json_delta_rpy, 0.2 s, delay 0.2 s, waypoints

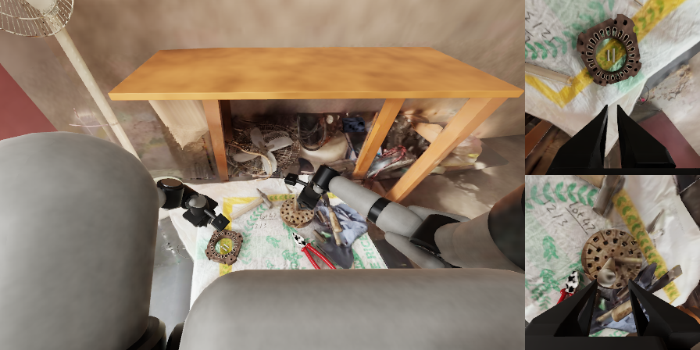R 538 -109 112, 18 16 -97, 85 -53 7, 48. L 439 259 125, 1 0 -100, -82 58 -1, 13. Base. Camera 62 60 761, 70 -1 -72, -1 -100 0

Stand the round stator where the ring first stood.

{"right": {"position": {"x": 11.4, "y": 28.7, "z": -1.2}, "grip": 0.53}, "left": {"position": {"x": -0.5, "y": -0.1, "z": -0.9}, "rotation": {"roll": -0.1, "pitch": -0.6, "yaw": -0.2}}}
